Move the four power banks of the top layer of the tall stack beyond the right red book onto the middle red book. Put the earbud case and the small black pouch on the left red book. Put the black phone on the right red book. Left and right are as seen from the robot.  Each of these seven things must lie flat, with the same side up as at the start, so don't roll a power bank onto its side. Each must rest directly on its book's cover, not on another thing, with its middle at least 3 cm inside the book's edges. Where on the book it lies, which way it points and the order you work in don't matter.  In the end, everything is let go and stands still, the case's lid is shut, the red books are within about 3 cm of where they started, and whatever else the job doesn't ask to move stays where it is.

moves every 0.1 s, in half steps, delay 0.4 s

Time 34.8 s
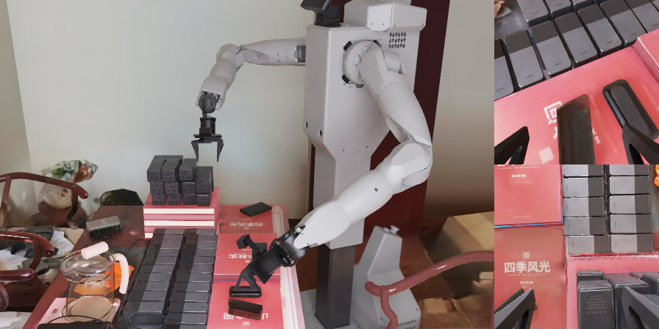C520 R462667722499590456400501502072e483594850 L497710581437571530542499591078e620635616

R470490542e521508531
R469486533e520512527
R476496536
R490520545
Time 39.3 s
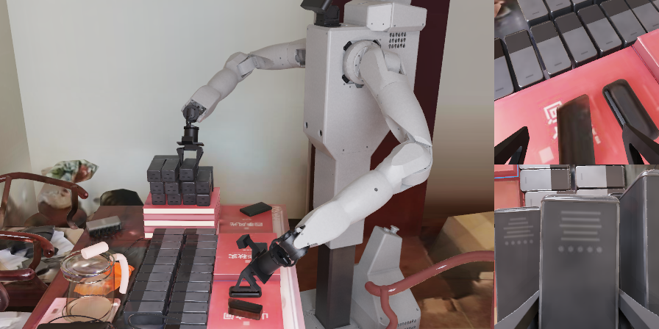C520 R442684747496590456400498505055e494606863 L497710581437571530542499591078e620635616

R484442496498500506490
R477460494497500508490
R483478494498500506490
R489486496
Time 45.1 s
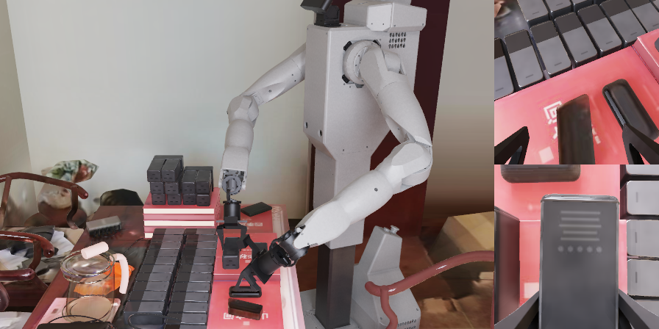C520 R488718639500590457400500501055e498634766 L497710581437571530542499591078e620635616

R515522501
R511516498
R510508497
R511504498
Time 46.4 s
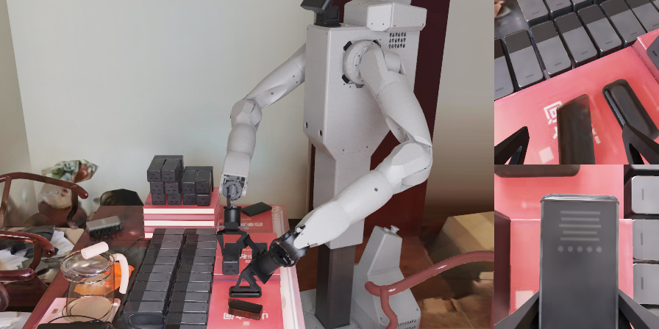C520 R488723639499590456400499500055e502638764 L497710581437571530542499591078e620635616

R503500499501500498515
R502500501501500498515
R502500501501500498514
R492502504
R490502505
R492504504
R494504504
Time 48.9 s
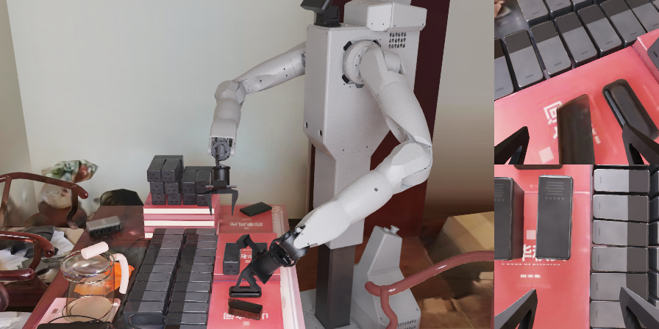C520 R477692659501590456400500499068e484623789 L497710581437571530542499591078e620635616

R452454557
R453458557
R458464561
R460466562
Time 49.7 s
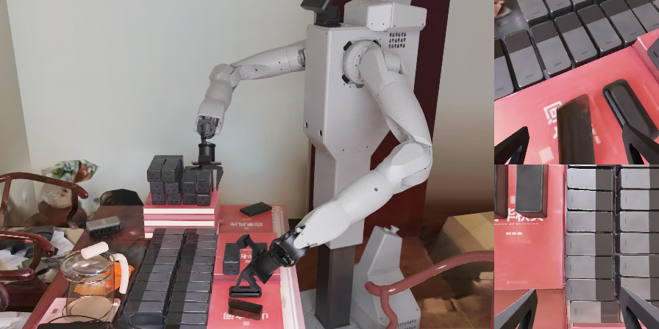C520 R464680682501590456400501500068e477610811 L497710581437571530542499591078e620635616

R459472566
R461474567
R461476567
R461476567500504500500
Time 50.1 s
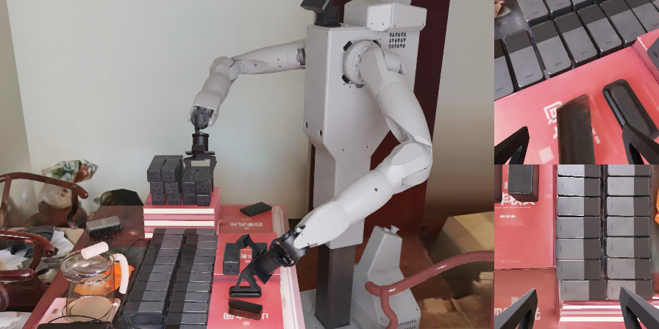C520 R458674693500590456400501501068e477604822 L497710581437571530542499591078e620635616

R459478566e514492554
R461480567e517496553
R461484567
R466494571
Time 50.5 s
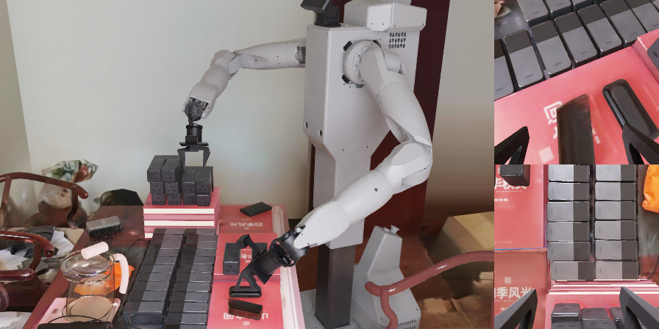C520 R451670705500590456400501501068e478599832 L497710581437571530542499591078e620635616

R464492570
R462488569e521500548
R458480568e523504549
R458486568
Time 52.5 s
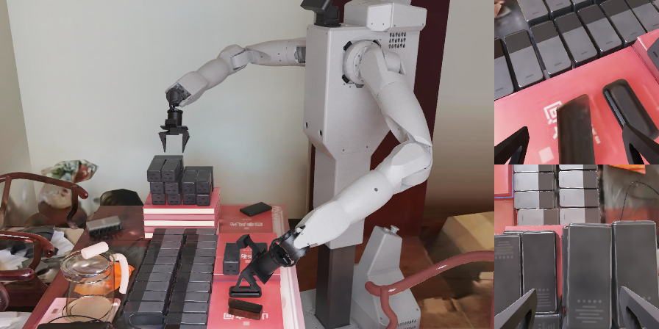C520 R428666743498589455400499502068e487597857 L497710581437571530542499591078e620635616

hold
hold
R500508500498502516517
R501516496499500532517
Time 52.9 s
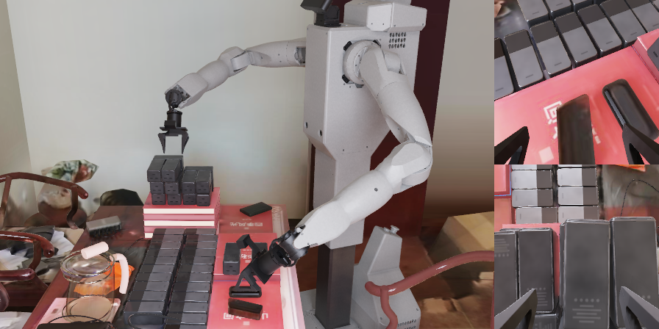C520 R427667744498589455400499503068e488599857 L497710581437571530542499591078e620635616

R515524495498498533510
R515526501499498532500
R508524501498500533500
R511522500498500533500
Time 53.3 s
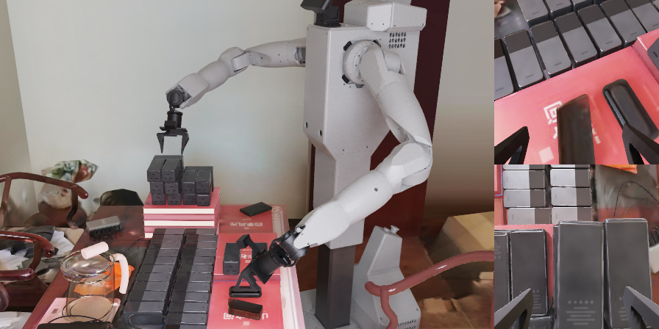C520 R426668743490589455400491503079e488600857 L497710581437571530542499591078e620635616

R511530500499498525500
R509536499499498515500
R502540501
R497540501
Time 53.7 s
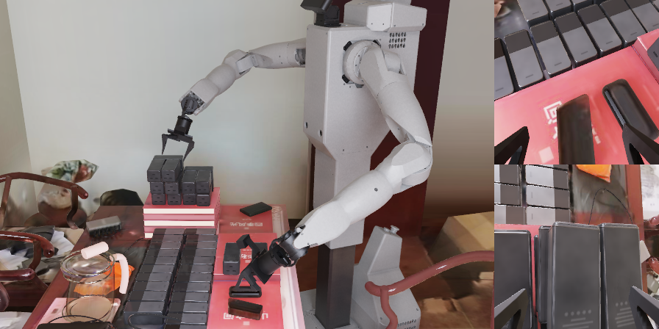C520 R427672742469583454406467503084e492603861 L497710581437571530542499591078e620635616

R495532502
R499526497e505522493
R501520496e505522493
R503520499
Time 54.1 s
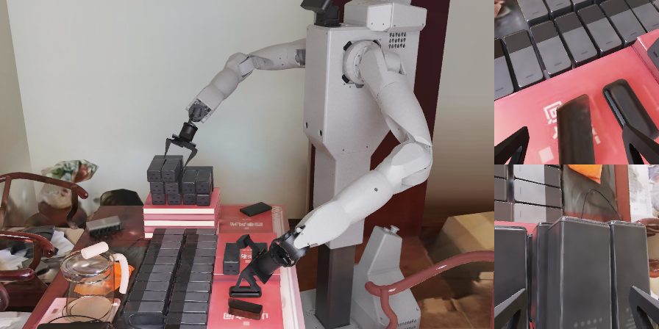C520 R428677742461579453410458503084e494606863 L497710581437571530542499591078e620635616

R504520501
R501512498
R503510499
R504510499
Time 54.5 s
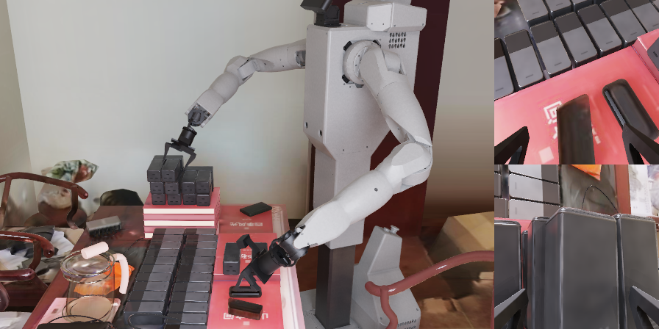C520 R426681742460579453410456504084e495609862 L497710581437571530542499591078e620635616

R499508502503500499490
R493504502503500499490
R494504500501500498483
R498506499501500498489
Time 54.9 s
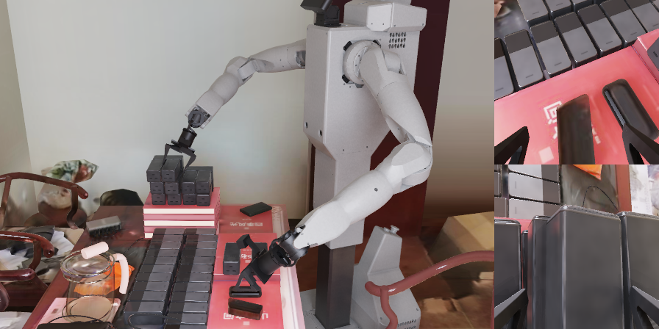C520 R426683742460579453410456504084e495610861 L497710581437571530542499591078e620635616

R502508501501500498486
R506510500501500496492
R508510501501500496493
R506510500501500496493
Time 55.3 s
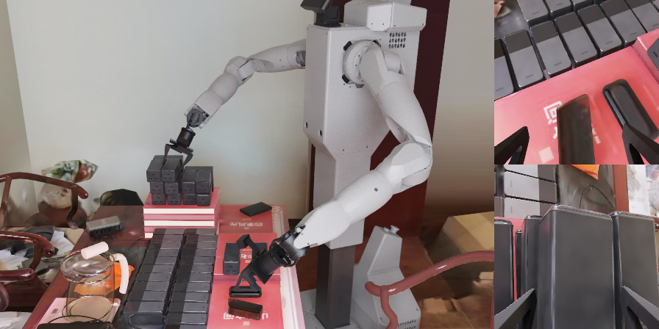C520 R424682742459578453411455504067e494610861 L497710581437571530542499591078e620635616

R506510500501500496493
R506510500501500496485
R506510500
R506510500
R506508500
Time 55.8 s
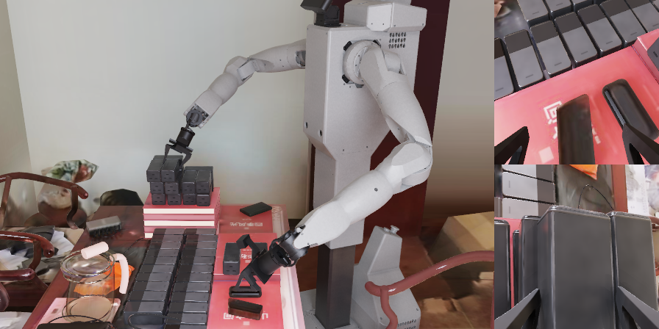C520 R424682742459578453411455504063e494610861 L497710581437571530542499591078e620635616

R506510500
R506510500
R506508500
R506508500
R506508500
R506508500
R506508500
R506508500
R506508500
R506508500
R506508500
R506508500
R506508500
R508510501
R513502500
R517496500
R523496502
R527494501
R520496499498498499514
R510496497498498499507
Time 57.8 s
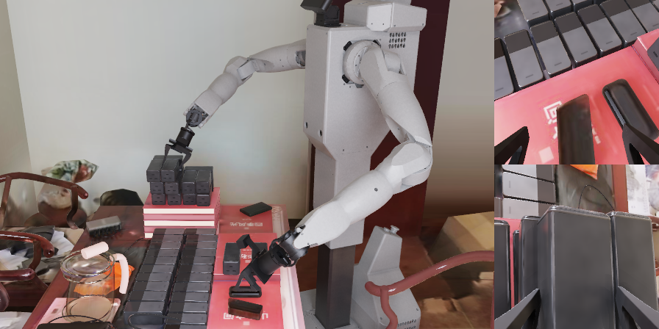C520 R424682742459579454410456504063e494610861 L497710581437571530542499591078e620635616

R504496499498500499505
R498492499
R498492499
R498492499
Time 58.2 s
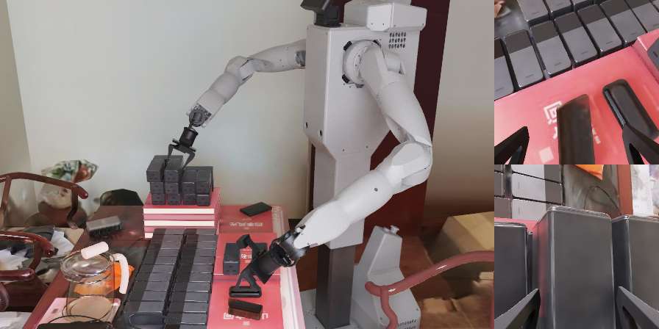C520 R428682742461580454410457503067e494610862 L497710581437571530542499591078e620635616

R498498499501500485500
R498506499501500468500
R497510501502500458500
R492510499504502461500
R489506496504502461500
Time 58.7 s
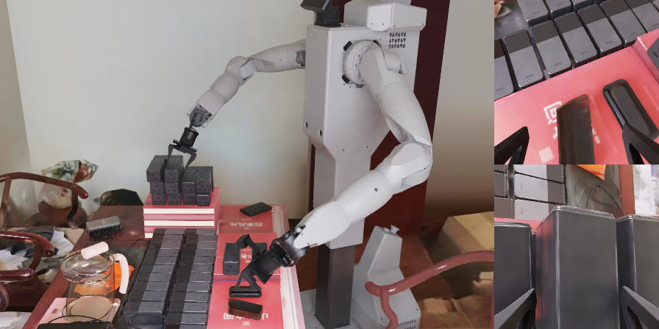C520 R429682742462580454409459503070e494610861 L497710581437571530542499591078e620635616

R487502495501502462500
R487498495501502479460
R486496497501502496460
R497494497500500500460
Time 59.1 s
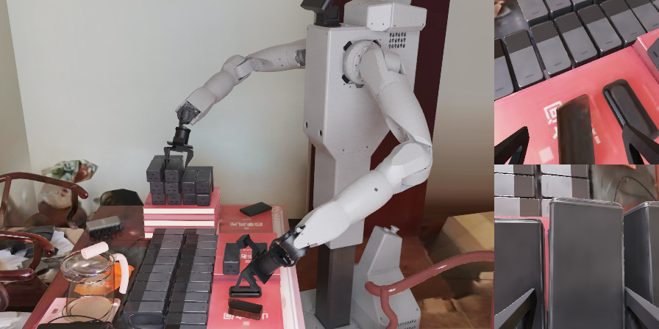C520 R429684743486588455401486503070e491608858 L497710581437571530542499591078e620635616

R496494499500500500460
R496496499499500502460
R496496499500500500460
R498478499
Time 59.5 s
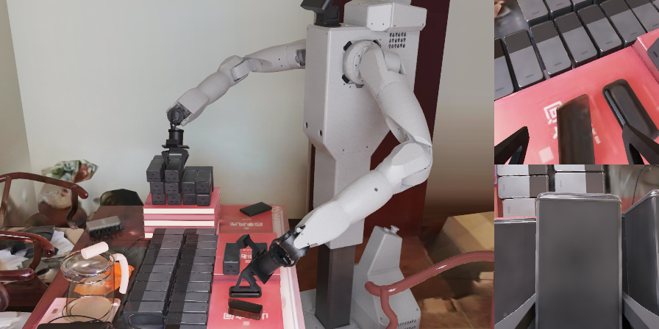C520 R428686743498590456400500504055e489608853 L497710581437571530542499591078e620635616

R499462497
R497444497
R493428491
R484442496496500505490
R482462496495500507490
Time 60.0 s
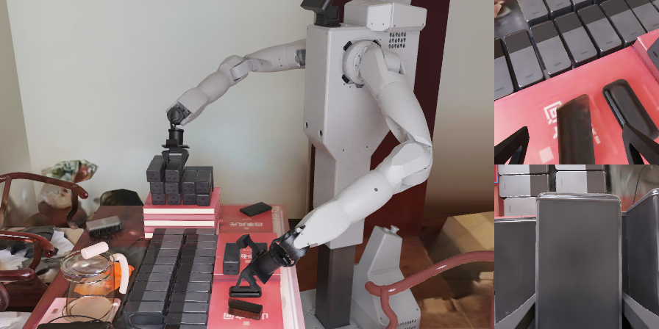C520 R429685743499590457400501503055e489607853 L497710581437571530542499591078e620635616

R491484497
R496492494
R496490494
R494486493
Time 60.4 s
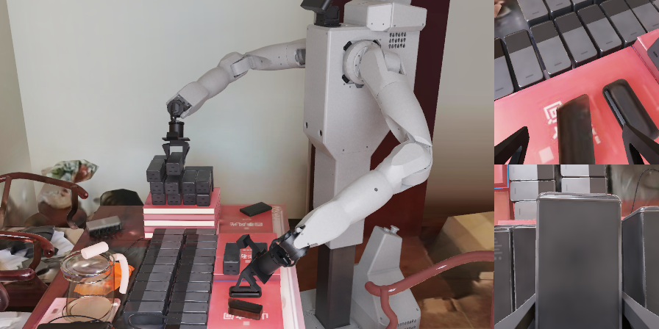C520 R430677743500590457400501503055e488604854 L497710581437571530542499591078e620635616

R493488495
R495490496
R496494499
R498496499
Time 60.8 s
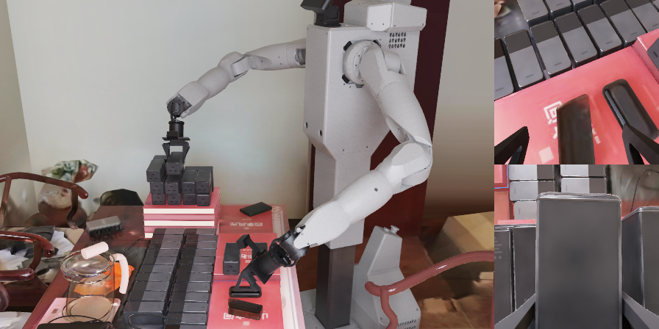C520 R430677743500590457400501502055e488604855 L497710581437571530542499591078e620635616

hold
hold
hold
hold
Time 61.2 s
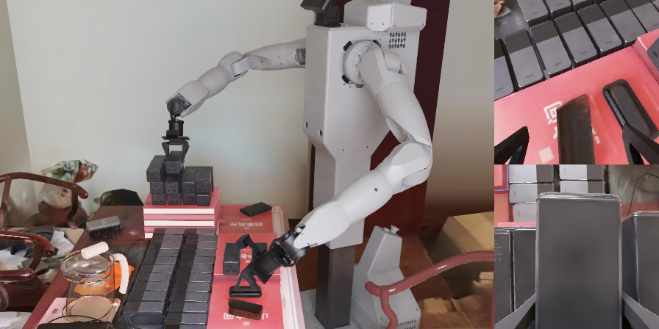C520 R429676742499590456400500502055e488604855 L497710581437571530542499591078e620635616

hold
R521502482
R542502466
R561504454
R568512453
R571514451
R567512452
R564508453e492506480
R564508453e489502479
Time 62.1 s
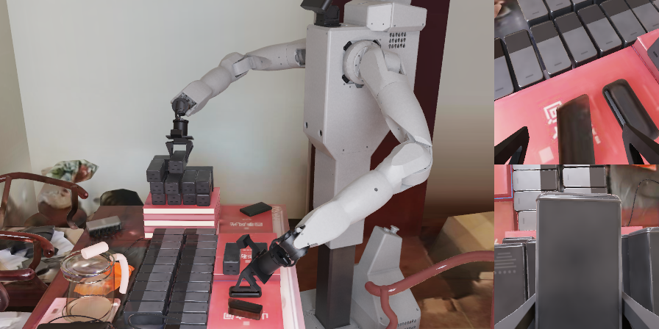C520 R435675737497590456400499504055e488605854 L497710581437571530542499591078e620635616

R564504453
R559500449500496500490
R563504451
R568512453
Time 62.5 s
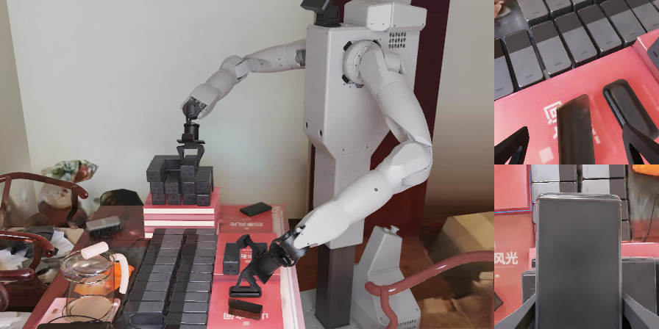C520 R445676729498590456400499504055e488608852 L497710581437571530542499591078e620635616

R570514453e488504468
R569512451e483496464
R563502451
R556498446
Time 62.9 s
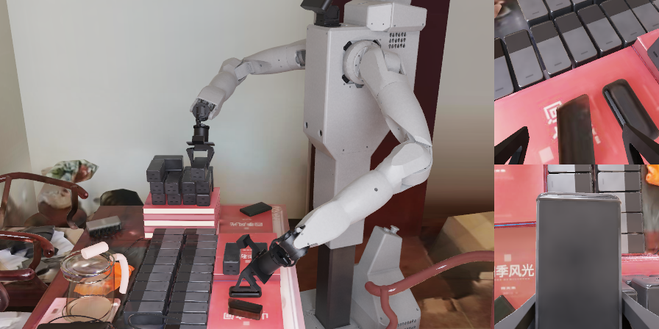C520 R457676720498590456400499503055e486610847 L497710581437571530542499591078e620635616

R559512449498496499490
R572532456501494496490e488510457
R571538458e487504455
R563528455
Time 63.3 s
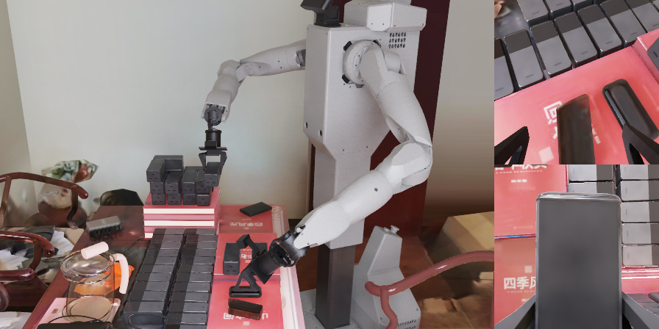C520 R469677711498590456400500503055e485612841 L497710581437571530542499591078e620635616

R549518448
R554532452
R563550461e498520452
R562554463e496516452
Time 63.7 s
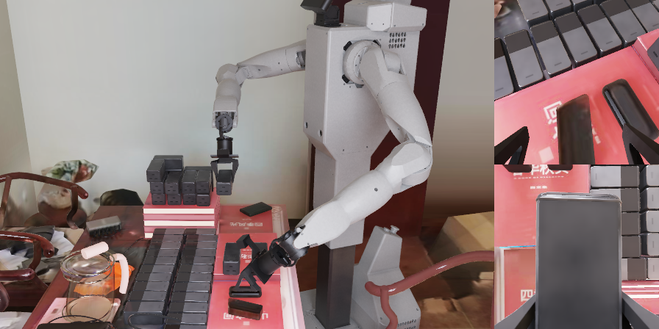C520 R480683705501591458400502502055e483614835 L497710581437571530542499591078e620635616

R556550463
R545536453
R549542454
R561550461
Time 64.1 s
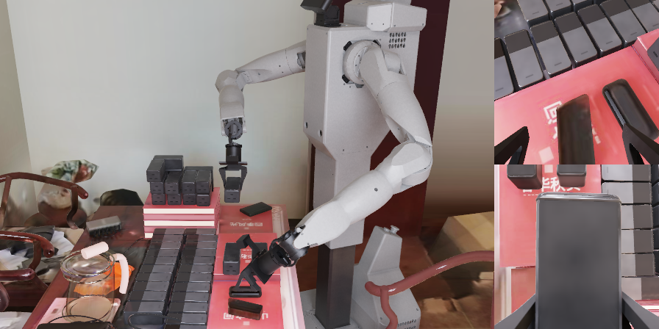C520 R490688695500590456400501502055e484620825 L497710581437571530542499591078e620635616

R562554463501496498490e513534454
R561554463e513532452
R549556465
R542558466
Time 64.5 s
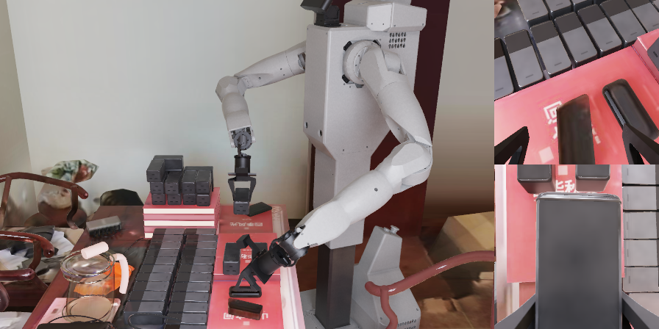C520 R496695689498590456400499502055e484624818 L497710581437571530542499591078e620635616

R530544483
R524544492
R518542492
R515544488
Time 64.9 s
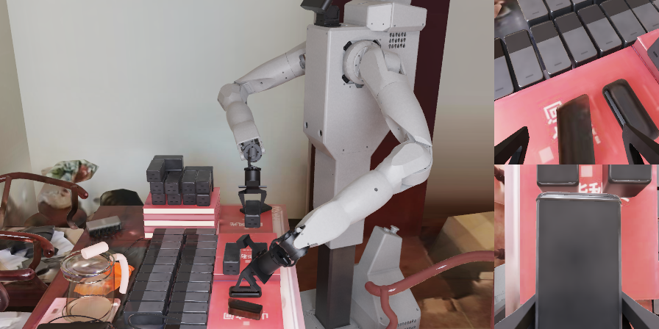C520 R506705681500590456400500501055e487631809 L497710581437571530542499591078e620635616

R517532494e521532495
R517526495e522532499
R516528497
R512532502
